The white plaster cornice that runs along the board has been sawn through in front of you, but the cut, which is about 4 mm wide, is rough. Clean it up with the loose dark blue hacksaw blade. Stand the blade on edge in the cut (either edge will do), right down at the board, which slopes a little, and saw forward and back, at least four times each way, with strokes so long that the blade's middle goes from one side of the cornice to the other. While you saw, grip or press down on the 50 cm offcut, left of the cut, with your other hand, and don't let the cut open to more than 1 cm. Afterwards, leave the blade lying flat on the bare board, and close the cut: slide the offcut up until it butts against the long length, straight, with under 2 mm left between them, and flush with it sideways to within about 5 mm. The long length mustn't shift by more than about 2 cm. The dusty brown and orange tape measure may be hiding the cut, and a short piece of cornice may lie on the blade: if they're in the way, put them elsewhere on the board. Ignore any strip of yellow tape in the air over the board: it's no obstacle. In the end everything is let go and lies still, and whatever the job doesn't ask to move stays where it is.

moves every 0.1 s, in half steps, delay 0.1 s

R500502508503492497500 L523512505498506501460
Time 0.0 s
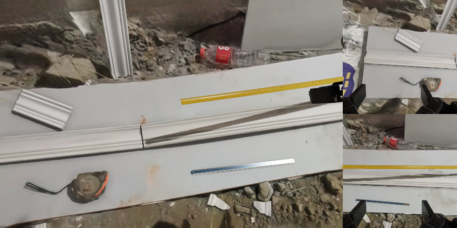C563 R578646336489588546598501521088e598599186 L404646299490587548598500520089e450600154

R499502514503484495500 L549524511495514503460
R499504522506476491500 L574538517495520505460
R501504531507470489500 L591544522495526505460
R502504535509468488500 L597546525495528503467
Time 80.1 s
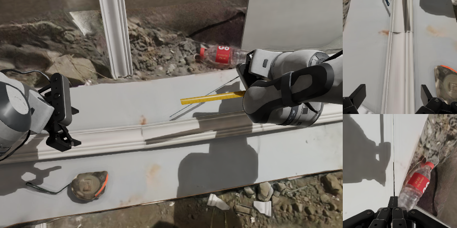C563 R560728405475580555455441567001e600598303 L439710344542590513519505402089e422578242

R556518525509528514499 L434430456
R541534520505520512499 L436432458
R527546517503514507499 L437436461
R510550517501508504499 L450456468
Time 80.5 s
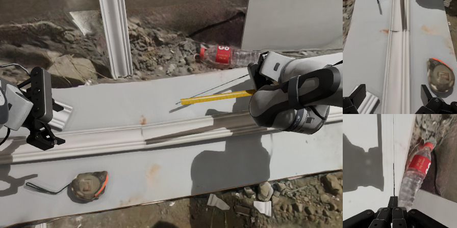C563 R569731407478576561467435569001e605602306 L432700341541590513519505402089e429575235

R500552516501504504499 L463472475
R496536518 L474488481
R494522517 L479498485
R496510518502500500514 L479502485
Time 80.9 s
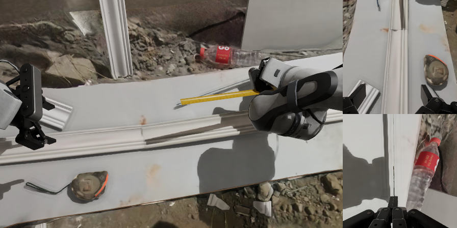C563 R570737407478576562471435570001e607607310 L429695339540591513519506402089e433574232

R496504518502498499513 L479502485
R496502516500498498510 L479502485
R495502513 L479502485
R495504511 L479502485
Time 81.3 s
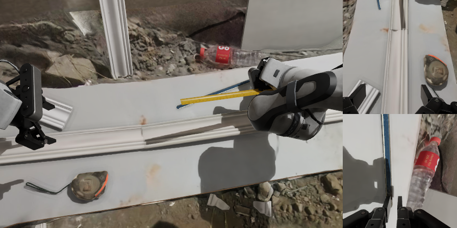C563 R570738408478575562471434569014e607608310 L429695339540591512518505402089e433574232

R497504512 L480502489
R498504510 L485500492
R498504510 L494500499
R498504510
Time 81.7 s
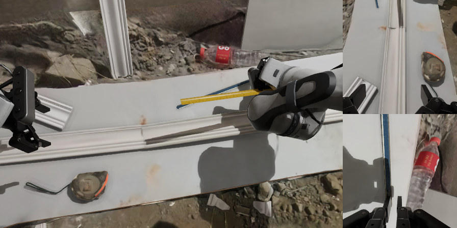C563 R570738408478575562471434569014e607608310 L426695337541590512518504402089e432574232

R498504510
R498504510
R498504510
R496504507
R497504503
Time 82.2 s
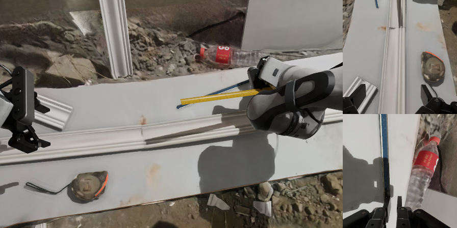C563 R570738409479575563470434569014e606609311 L426696337541590511518504402089e432574232

R502486492
R507464481
R511442470
R514422456
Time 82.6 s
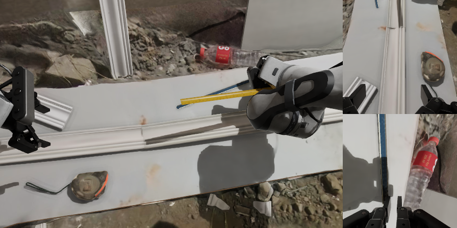C563 R570737409479575563470434568014e606608310 L426695337541590511518504402089e432574232

R515404444492500500500
R515396436486498499500
R514412440486498497500
R514414442481498495540
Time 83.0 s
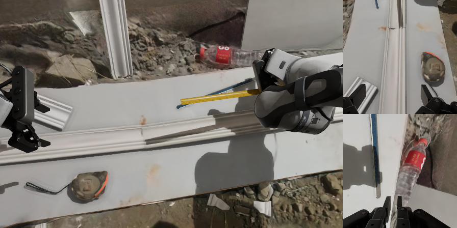C563 R571725407478575563470434568014e607600303 L426695337542590511518504402089e432574232

R513424445479500495540
R510430449477500495540
R513436454479500493540
R512452458483500494540
